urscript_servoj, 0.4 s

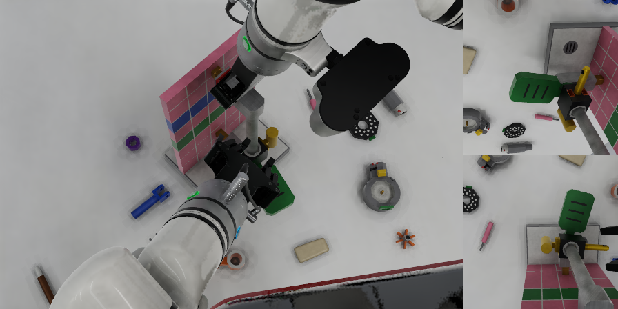R joints 77 100 -119 -71 61 88 -151, 397 1 252, 21 15 -97, -58 82 0, 24. L joints -18 -121 137 118 4 -75 170, 326 -8 209, 58 -38 -72, 71 68 22, 30. Camera 100 55 831, 35 -6 -93, -16 -99 0
servoj([1.3427, 1.7475, -2.0726, -1.2394, 1.0576, 1.5397, -2.6392]) # right
rq_move(156) # right
servoj([-0.3123, -2.1194, 2.3854, 2.0625, 0.0688, -1.3128, 2.9599]) # left
rq_move(132) # left

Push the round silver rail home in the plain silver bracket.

rq_move(255) # right
servoj([-0.3381, -2.2499, 2.4265, 1.9288, 0.2498, -1.3755, 2.6393]) # left
rq_move(129) # left
